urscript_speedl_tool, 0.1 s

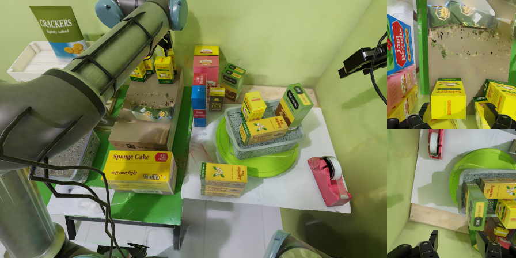R 370 347 370, -9 92 39, -98 -2 -19, 57. L -169 507 669, 1 99 14, -100 0 9, 79. Camera 771, -4 85 53, 100 4 0

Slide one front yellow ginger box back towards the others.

speedl(in_tool([0.000, 0.000, 0.000, 0.00, 0.00, 0.00]), a=5) # right
rq_move(90) # right
speedl(in_tool([0.029, 0.017, -0.046, 0.00, 0.00, 0.00]), a=5) # left
rq_move(23) # left
